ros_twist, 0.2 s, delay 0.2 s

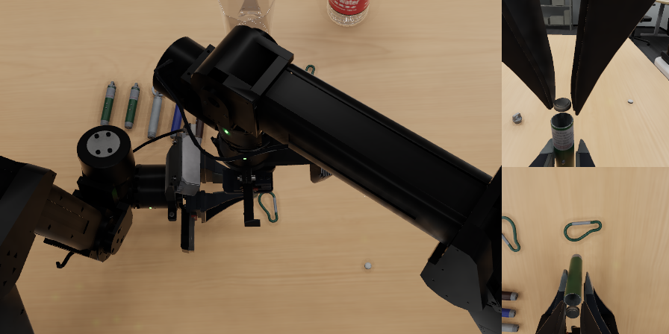R 265 35 122, 0 1 -100, -100 1 0, 8. L 265 40 75, 0 -100 -9, -100 0 0, 12. Camera 0 2 864, 35 4 -94, -2 -100 -5

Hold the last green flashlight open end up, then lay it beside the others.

right_twist: {linear: {x: 0.001, y: 0.001, z: -0.017}, angular: {x: 0.00, y: 0.00, z: 0.00}}
right_gripper: {position: 0.000}
left_twist: {linear: {x: 0.000, y: 0.000, z: 0.000}, angular: {x: 0.00, y: 0.00, z: 0.00}}
left_gripper: {position: 0.000}
